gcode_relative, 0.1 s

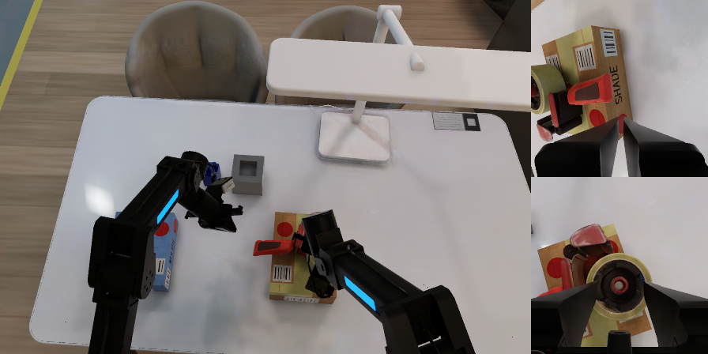R 402 -164 195, 47 -15 -87, -38 -92 -4, 46. L 443 71 171, -16 -55 -82, 20 79 -57, 0. Camera 67 -26 1104, 49 2 -87, 3 -100 -1

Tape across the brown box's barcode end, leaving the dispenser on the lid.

T1 G91 G1 X0.1 Y0.4 Z-5.7 A0.2 B0.0 C-0.4 S46.0
T2 G91 G1 X0.0 Y0.0 Z0.0 A0.0 B-0.1 C0.1 S0.0
